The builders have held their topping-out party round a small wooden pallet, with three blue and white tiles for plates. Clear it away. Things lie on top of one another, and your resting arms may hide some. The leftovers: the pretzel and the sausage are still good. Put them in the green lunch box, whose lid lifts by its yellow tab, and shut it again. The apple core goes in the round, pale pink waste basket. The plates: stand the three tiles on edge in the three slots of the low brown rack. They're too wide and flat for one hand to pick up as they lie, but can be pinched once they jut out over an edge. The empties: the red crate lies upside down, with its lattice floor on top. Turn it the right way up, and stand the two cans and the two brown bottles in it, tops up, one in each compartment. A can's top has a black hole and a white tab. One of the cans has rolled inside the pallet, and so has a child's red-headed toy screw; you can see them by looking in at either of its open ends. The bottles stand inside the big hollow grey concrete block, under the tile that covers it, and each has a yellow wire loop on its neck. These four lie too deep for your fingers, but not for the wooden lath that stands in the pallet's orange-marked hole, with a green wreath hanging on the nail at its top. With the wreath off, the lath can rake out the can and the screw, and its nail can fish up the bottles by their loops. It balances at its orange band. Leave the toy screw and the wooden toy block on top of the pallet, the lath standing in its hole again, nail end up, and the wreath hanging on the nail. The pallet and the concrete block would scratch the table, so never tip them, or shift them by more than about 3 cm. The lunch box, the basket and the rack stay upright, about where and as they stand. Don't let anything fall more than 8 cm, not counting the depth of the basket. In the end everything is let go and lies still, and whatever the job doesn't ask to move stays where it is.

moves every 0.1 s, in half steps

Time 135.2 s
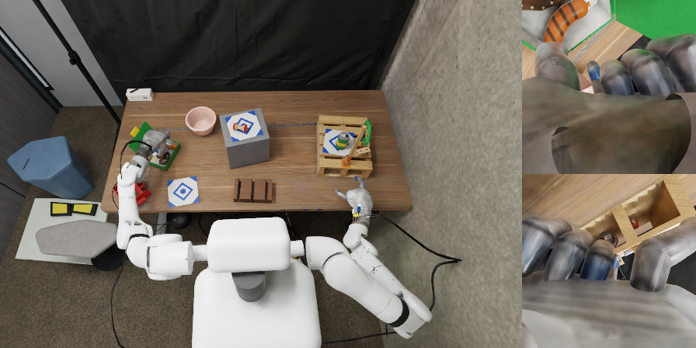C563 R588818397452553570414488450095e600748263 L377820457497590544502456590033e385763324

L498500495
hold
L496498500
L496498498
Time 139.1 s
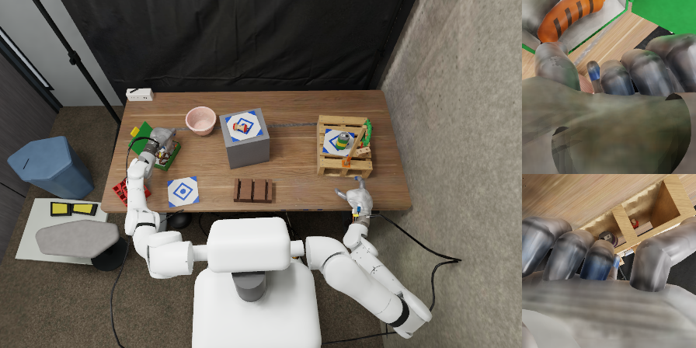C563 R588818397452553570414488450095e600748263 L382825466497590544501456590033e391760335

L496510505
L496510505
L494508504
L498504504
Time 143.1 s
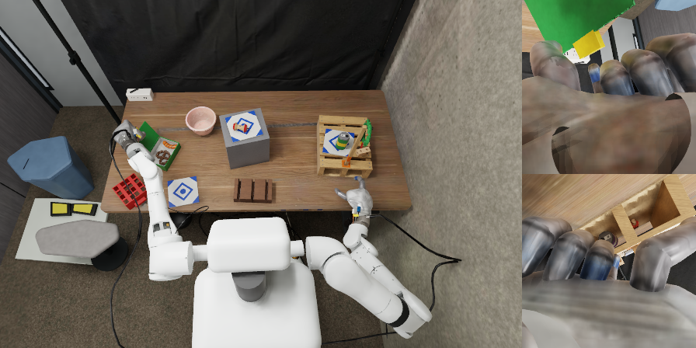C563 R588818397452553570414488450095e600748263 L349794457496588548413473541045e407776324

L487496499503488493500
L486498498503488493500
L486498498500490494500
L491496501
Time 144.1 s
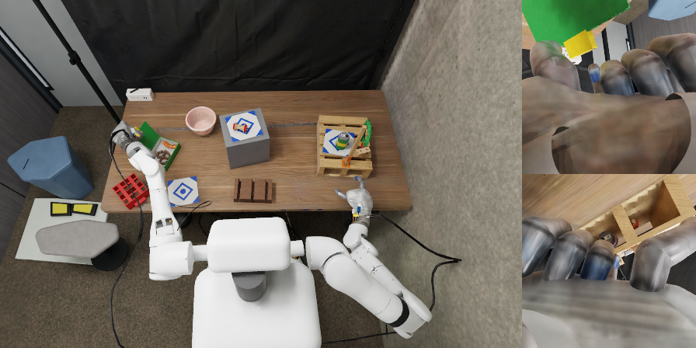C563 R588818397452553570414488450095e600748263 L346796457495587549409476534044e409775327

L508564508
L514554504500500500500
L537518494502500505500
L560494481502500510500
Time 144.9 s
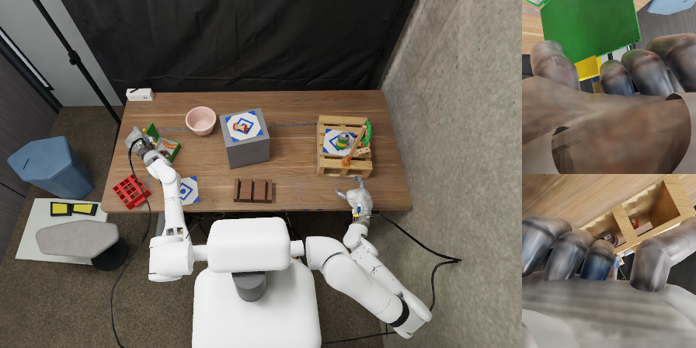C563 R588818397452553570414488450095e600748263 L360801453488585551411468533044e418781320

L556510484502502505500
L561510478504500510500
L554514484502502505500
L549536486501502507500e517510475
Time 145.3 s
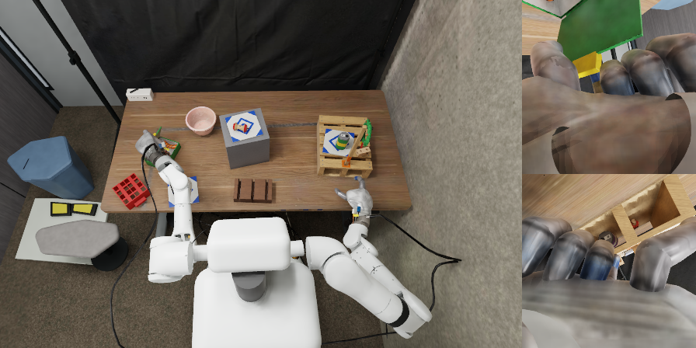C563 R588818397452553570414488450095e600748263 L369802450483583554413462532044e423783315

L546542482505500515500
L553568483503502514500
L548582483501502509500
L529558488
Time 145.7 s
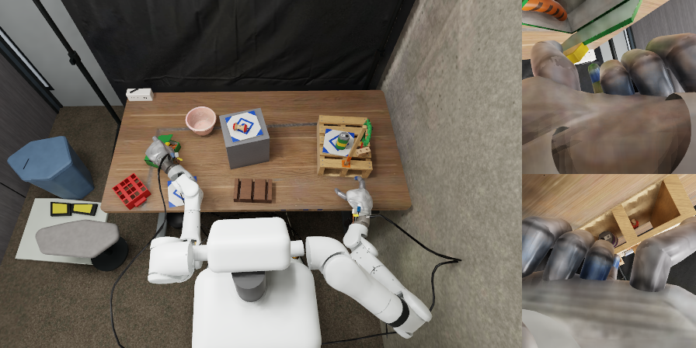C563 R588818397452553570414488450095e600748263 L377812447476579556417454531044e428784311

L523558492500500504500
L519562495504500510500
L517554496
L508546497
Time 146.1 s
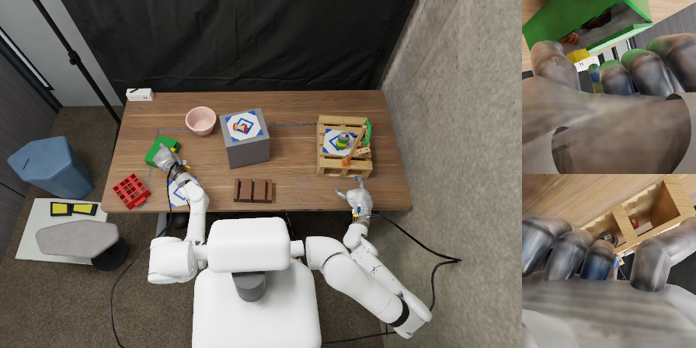C563 R588818397452553570414488450095e600748263 L380822446473577557419449530044e431784311

L501540503502500505500
L512538496502500505507
L523528492501500503507
L530490491500500500510
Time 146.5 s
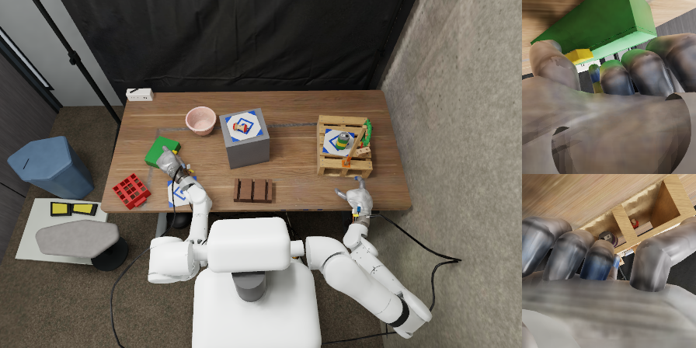C563 R588818397452553570414488450095e600748263 L383827445470576558421446529048e432784312

L531466489498500499509
L524428495502502501505
L517410496e483506473
L506438496e481504483
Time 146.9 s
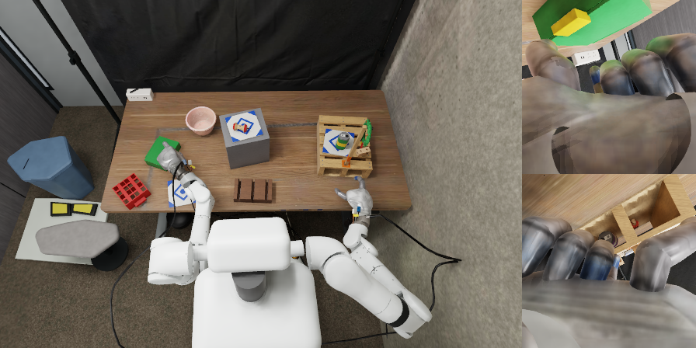C563 R588818397452553570414488450095e600748263 L386815444471576558421447530054e433785308

L504472500
hold
hold
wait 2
L527468498493514497500
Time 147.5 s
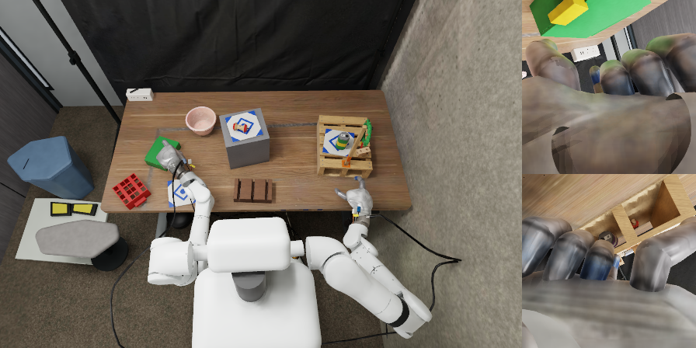C563 R588818397452553570414488450095e600748263 L388813443472577557421448532054e430785306

L552436495484528496500
L562408496486536498500
L563412494486536498500
L563412494486536498500
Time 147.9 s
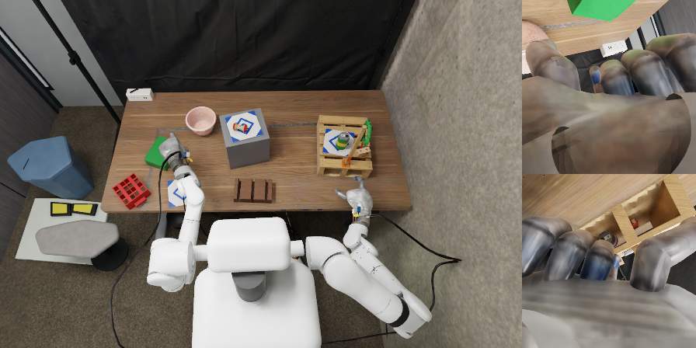C563 R588818397452553570414488450095e600748263 L400799442488585552429456556054e420786300

L563410494487536499500
L564416498487534499496
L562420502486534498500
L568426509486536498500
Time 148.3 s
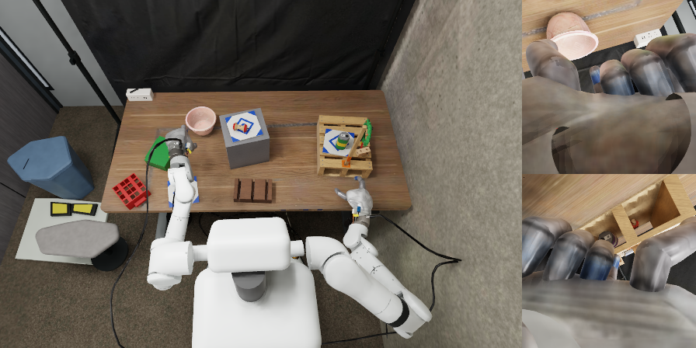C563 R588818397452553570414488450095e600748263 L415786441503591541445467577053e410783303

L566428512487534499500
L565442516490530498500
L561450519492528499500
L545464516494522500500e478478549
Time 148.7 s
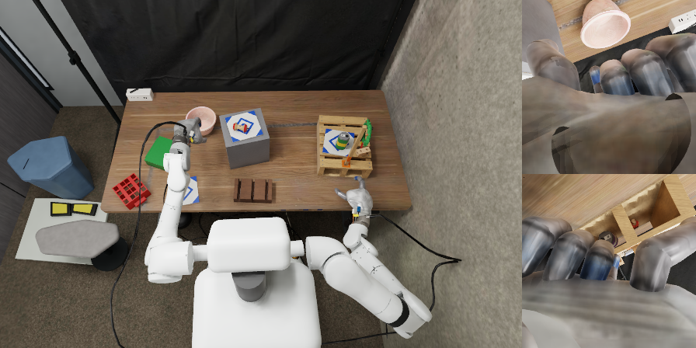C563 R588818397452553570414488450095e600748263 L429777443513594531463476590053e405779313

L548474520492522499500e481476551
L559482520489524500500
L555482518491522501500
L556486521492522499500
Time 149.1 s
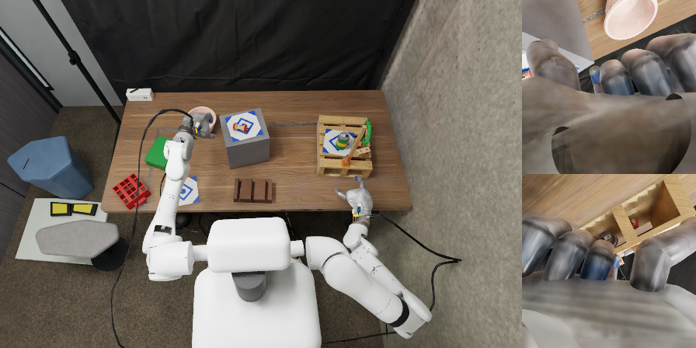C563 R588818397452553570414488450095e600748263 L440775445518596521478483596053e403775323

L564492524488524497500
L560494523490522498500
L564490524490522498495
L566494523490522498495e502464557
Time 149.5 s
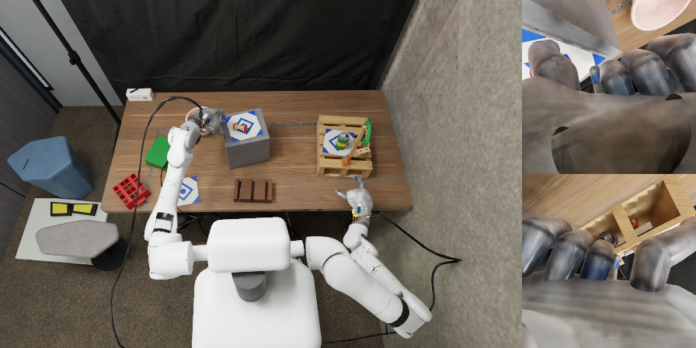C563 R588818397452553570414488450095e600748263 L453775448523597509493492599049e404770333

L562492523493522497500e499462554
L534494518496514500500
L524496514496510500500
L530496510494510500500
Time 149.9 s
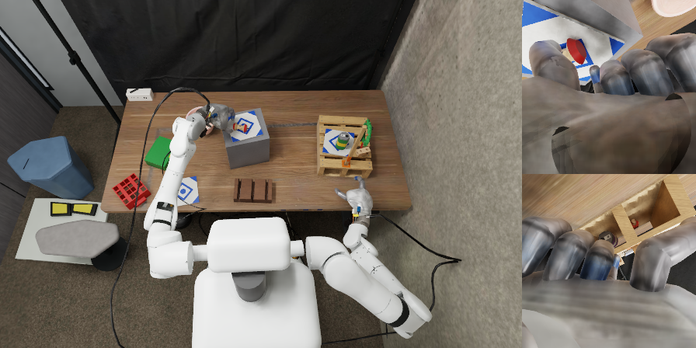C563 R588818397452553570414488450095e600748263 L460775451524597502503497600048e404765340

L532496511494510498500
L528494511496510498500
L522496509498508499500e494480519
L519496506498506499500e491480516
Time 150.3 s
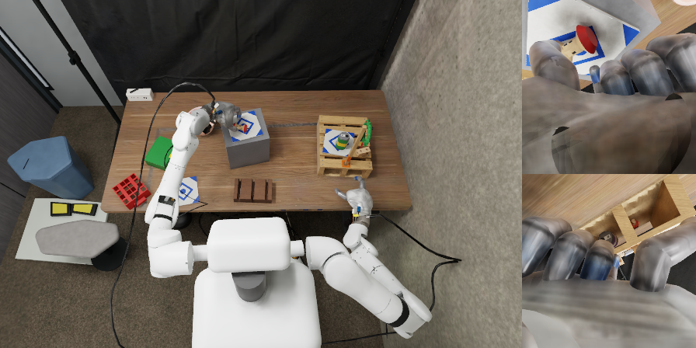C563 R588818397452553570414488450095e600748263 L466774452526597498509500600048e406762344

L512498507497504501500
L512498507498504499500
L515496506498506499500
L515498506
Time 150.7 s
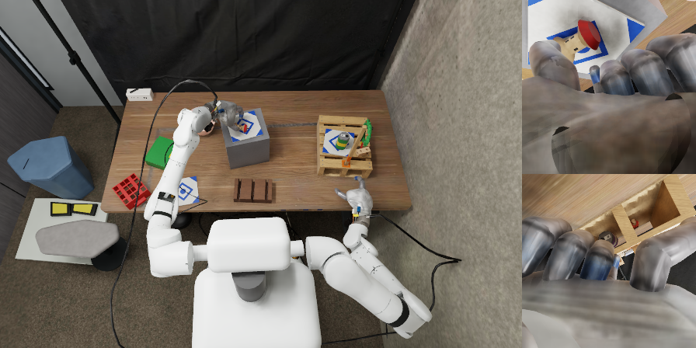C563 R588818397452553570414488450095e600748263 L468775453525597496512501599048e405760346

L509496504
L506496502
Le492494503
hold
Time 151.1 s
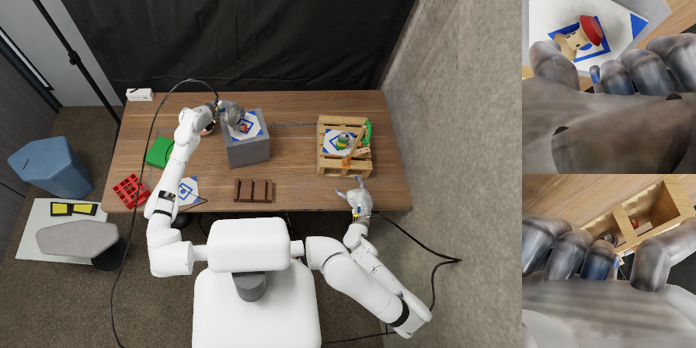C563 R588818397452553570414488450095e600748263 L469775454526597495513501599048e405759347

hold
hold
hold
L502516501
L506534500500498500500
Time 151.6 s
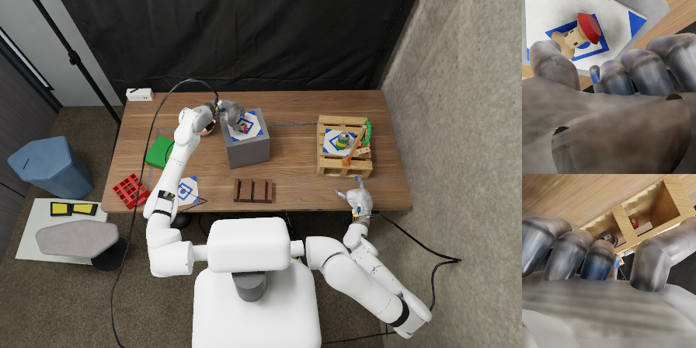C563 R588818397452553570414488450095e600748263 L469774454526597496513500599048e405759347

L506550496497496501500
L509554495498496499500
L506534496498498499460
L504520495496498498460
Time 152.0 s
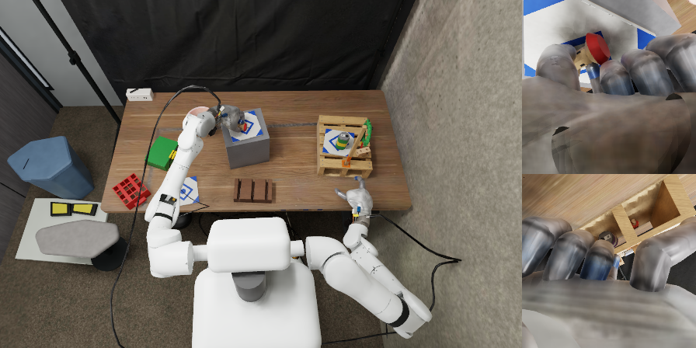C563 R588818397452553570414488450095e600748263 L470782454526597497510501599017e406762345

L501506498498500499485
L501506498500500500487
L501504498500500500487
L501504498498500499487
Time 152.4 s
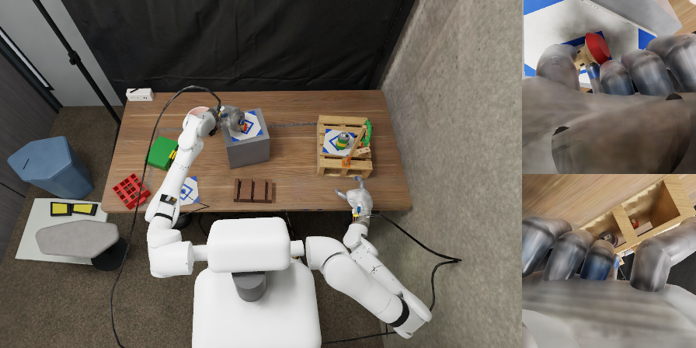C563 R588818397452553570414488450095e600748263 L470782454526597497510501599016e406762345

L501504498
L501504498
L499484497
L501464498
L501446503
L500434506
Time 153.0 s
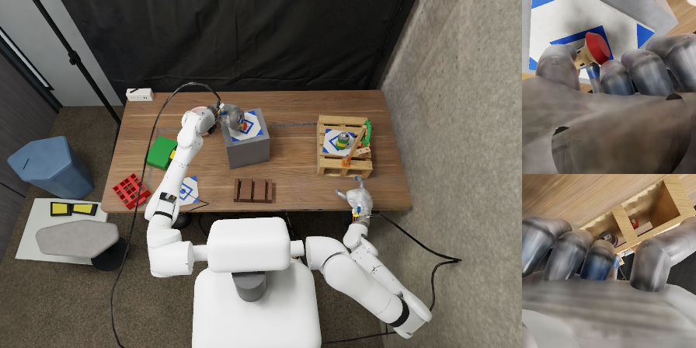C563 R588818397452553570414488450095e600748263 L470777453526597494510503599016e406760346

L502454505
L502474505e491488507
L501490503e492492503
L498492504
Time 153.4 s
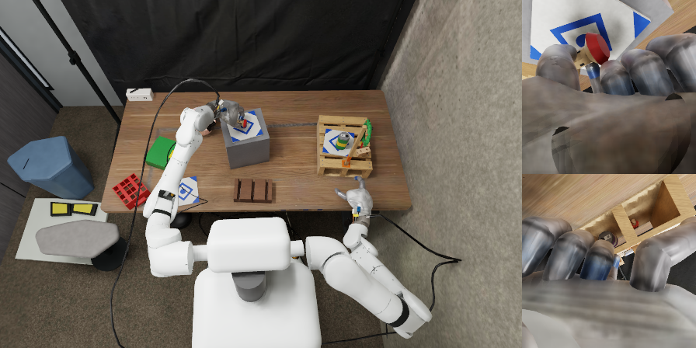C563 R588818397452553570414488450095e600748263 L470774453526596495510502599016e405759347

L501492503
L501492503
L501494503
hold
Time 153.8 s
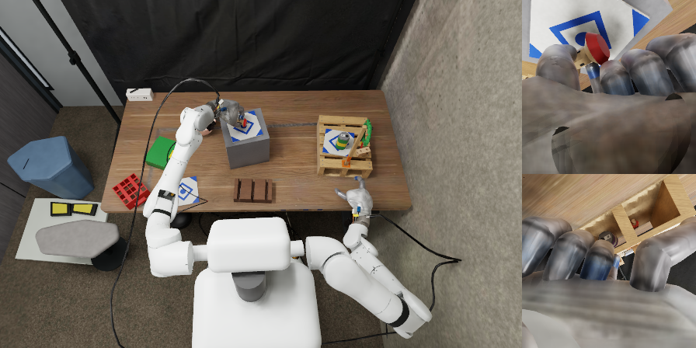C563 R588818397452553570414488450095e600748263 L470773454526596496510502599016e405758348

hold
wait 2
L476492516501490503490
L452484532501482503490
L441478538500478500490
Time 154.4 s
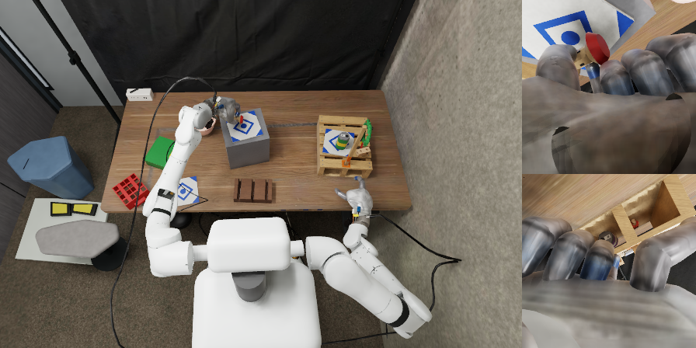C563 R588818397452553570414488450095e600748263 L465771457525597498503501600016e405757348

L456484527500486500490
L456488527500486500490
L447488534500482500490
L436484540500478500490e484474513
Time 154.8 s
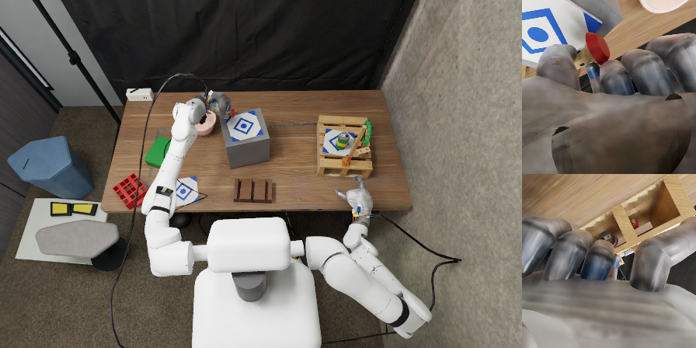C563 R588818397452553570414488450095e600748263 L457769463525597501493501600016e404756350

L435496542500476500490e484476513
L435510542499476502490
L448518532497482501490
L453526530497484501490
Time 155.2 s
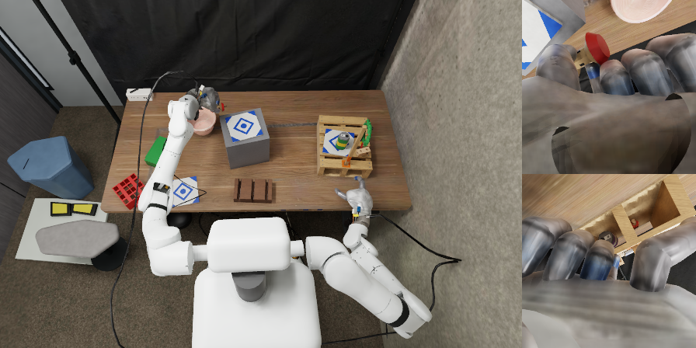C563 R588818397452553570414488450095e600748263 L444770471525597505476501597016e402752351

L451536534499482502490
L456538527497484501490
L462546523498486499490
L461552527500484500490
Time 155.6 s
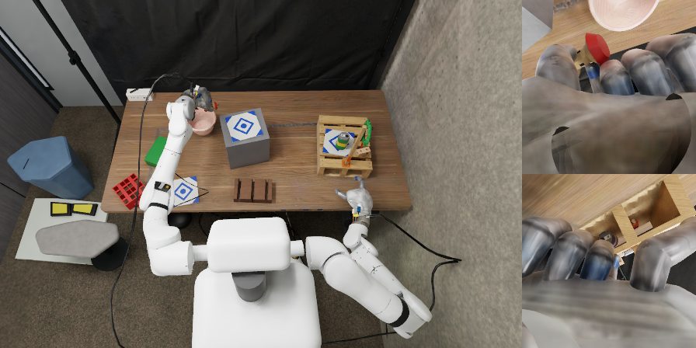C563 R588818397452553570414488450095e600748263 L436775477523597508467500594016e403752352

L460560524498484499490
L463566521496486500490
L463566521497486501490
L465566522498486499490
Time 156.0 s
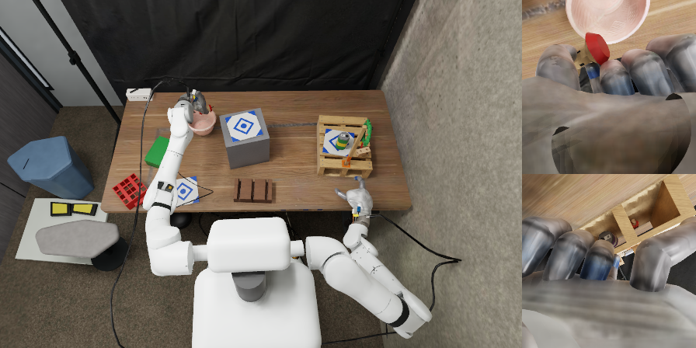C563 R588818397452553570414488450095e600748263 L427788483522597511456500590016e406753353

L479544513498492499490
L478544512498492499490
L471548523500488500490
L465564522498486499490
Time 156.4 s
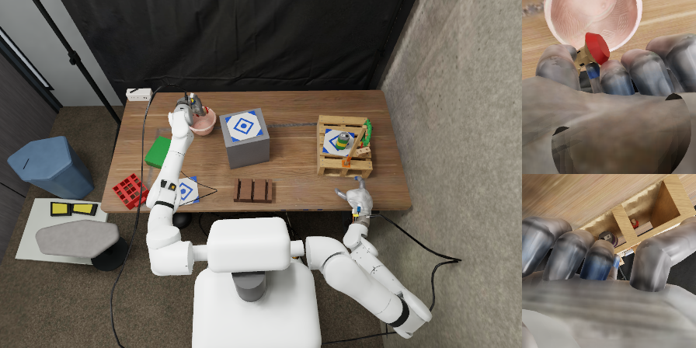C563 R588818397452553570414488450095e600748263 L421797487521597512449500586016e409752354

L479544513496492498490
L487544510496494498490
L486550514500494500490
L493560506
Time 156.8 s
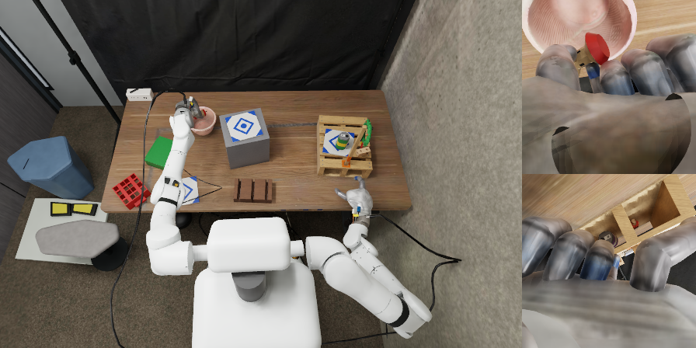C563 R588818397452553570414488450095e600748263 L417806490520597513445500583016e413751357

L501560498
L505554498
L503552497
L503532497
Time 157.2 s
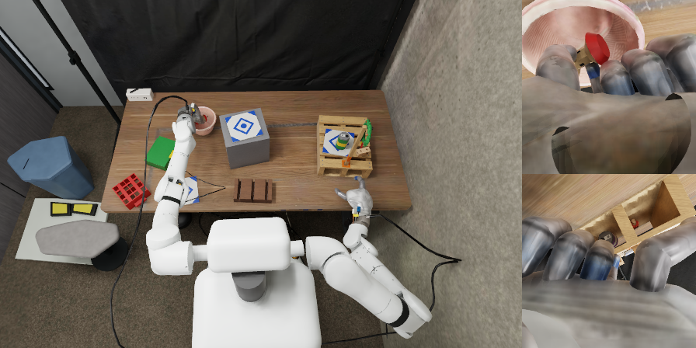C563 R588818397452553570414488450095e600748263 L417816490520597513445500583016e416750358

L503514497
L504502502500500500519
L504502500500500500519
L503502499498500499514
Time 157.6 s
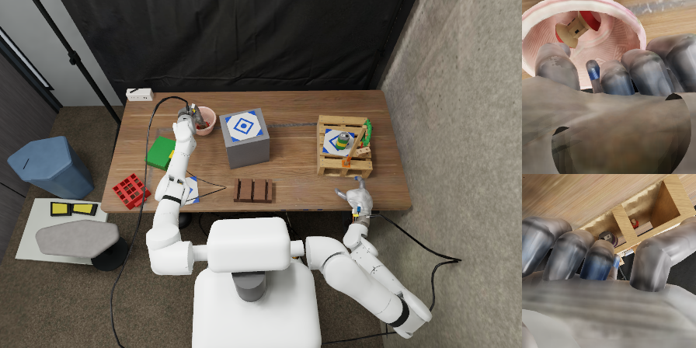C563 R588818397452553570414488450095e600748263 L417817490520597513445500583029e416749359

hold
hold
hold
hold
L497482497
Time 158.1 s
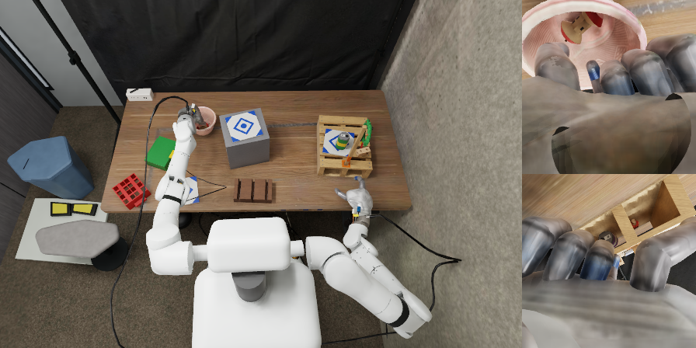C563 R588818397452553570414488450095e600748263 L417817490520597512445502583030e416749359

L493462495
L484448496
L481450494
L484470498
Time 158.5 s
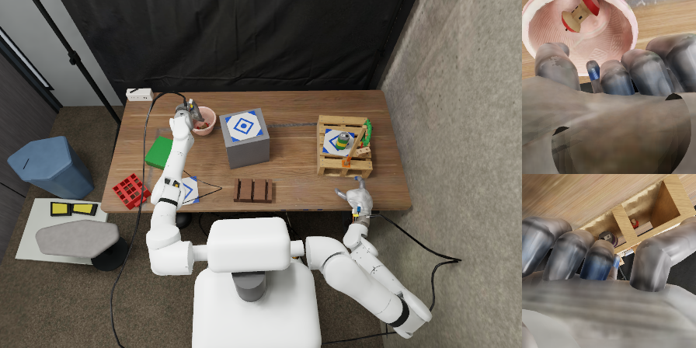C563 R588818397452553570414488450095e600748263 L417809489520597511445502584030e413751357

L489490500
L492500499
L494500500
L494500500
L494500500
L494500500
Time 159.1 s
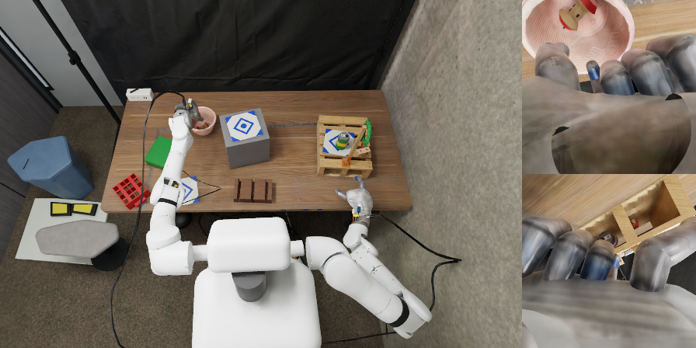C563 R588818397452553570414488450095e600748263 L415808489520597512445501583030e412751356

hold
hold
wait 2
L509454495499506502505
L519410491497512503505
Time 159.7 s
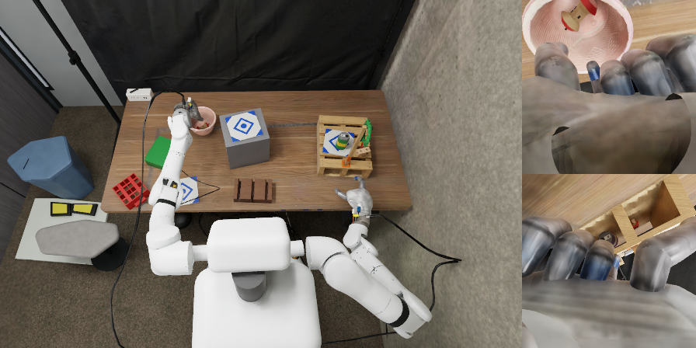C563 R588818397452553570414488450095e600748263 L416803487520598509447503585033e410751356

L525382493498516504506
L525380493500518504505
L536398487500520506508
L547416480498522506506
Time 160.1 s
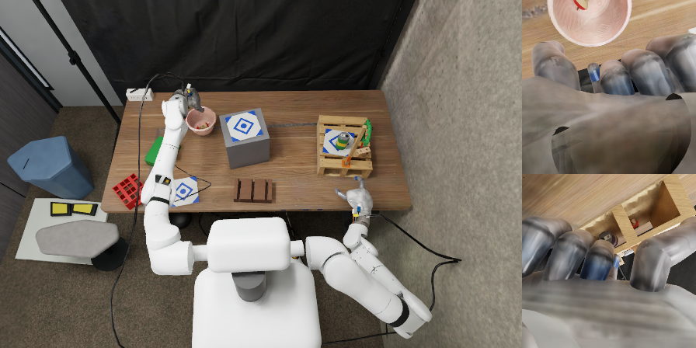C563 R588818397452553570414488450095e600748263 L422783484518598505458504590041e405747356

L560442475496522505509
L563458472498520506507
L553474476498516504500
L554484475496516505508
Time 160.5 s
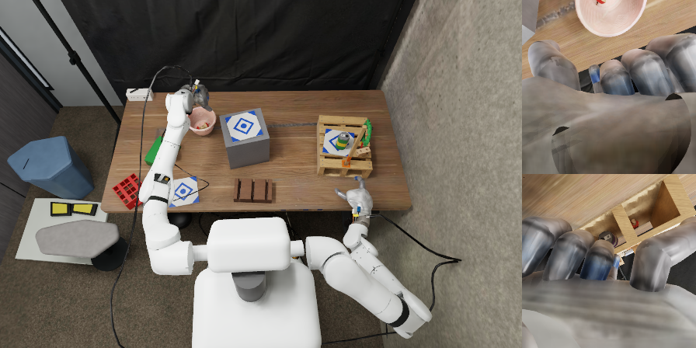C563 R588818397452553570414488450095e600748263 L433776479516599500469505595050e404746357

L561490469494518504507
L563488472496518505500
L566492471497518503508
L572498467497520503508e499496502
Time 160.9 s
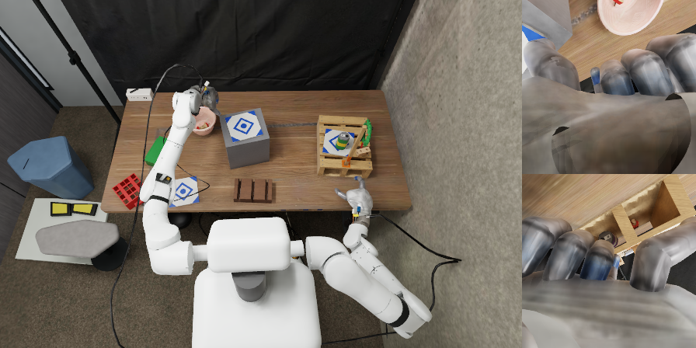C563 R588818397452553570414488450095e600748263 L444774473513599495480507598060e405746357

L575500464496520505500e498494504
L541502478498512506500
L543498481498512504508
L555502473497516503508
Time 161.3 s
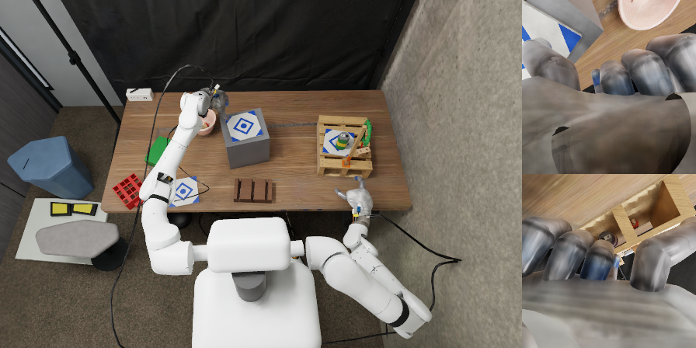C563 R588818397452553570414488450095e600748263 L454775468510599492489509599067e405745358

L574502463494520504500
L551502476497514503500
L552500478498514504508e501486509
L559502472497518503508e502482512
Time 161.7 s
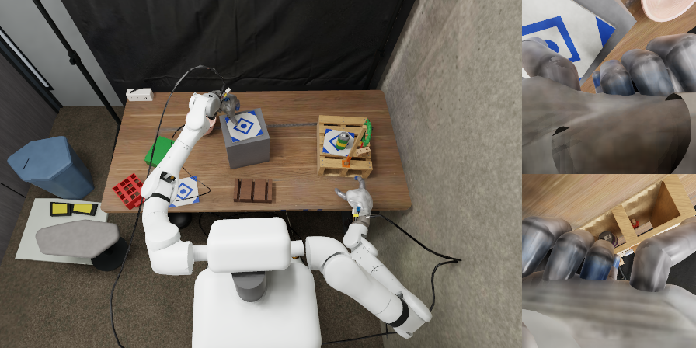C563 R588818397452553570414488450095e600748263 L465775462507599488499512599074e407744359

L565502468496520505500
L561502469495520507509
L562502470496520505508
L554502475497518503500
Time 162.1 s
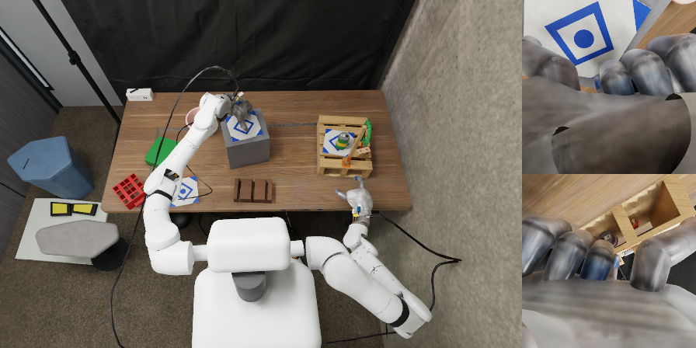C563 R588818397452553570414488450095e600748263 L476776456502599485511515598083e409742361

L541504480497514503500e504478512
L524502488497508503500e495476511
L513500495498508506510
L515502495498510504510
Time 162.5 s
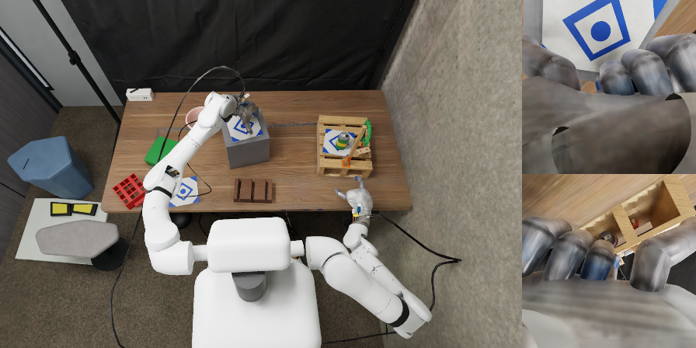C563 R588818397452553570414488450095e600748263 L481777454499598483518517597090e410739363

L518504492498512504505
L519504491497510503500
L516502492497510501500e500478511
L516502492497510501500e498476510
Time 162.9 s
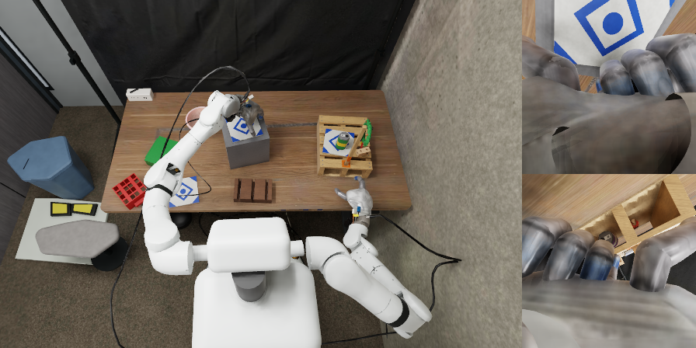C563 R588818397452553570414488450095e600748263 L485777452497598481525519595092e411737364

L508504497498508504500
L507502499498506504500
L507500499
L507500499
